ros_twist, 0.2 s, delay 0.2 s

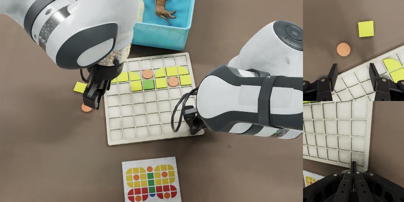R 367 -67 18, -7 36 -93, 20 -91 -37, 0. L 425 147 36, -9 17 -98, 95 -30 -14, 54. Camera -2 1 860, 46 3 -89, 7 -100 0

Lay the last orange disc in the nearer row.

right_twist: {linear: {x: -0.001, y: -0.001, z: -0.001}, angular: {x: 0.00, y: 0.00, z: 0.00}}
right_gripper: {position: 0.000}
left_twist: {linear: {x: -0.015, y: 0.031, z: -0.054}, angular: {x: 0.15, y: -0.11, z: 0.45}}
left_gripper: {position: 0.054}
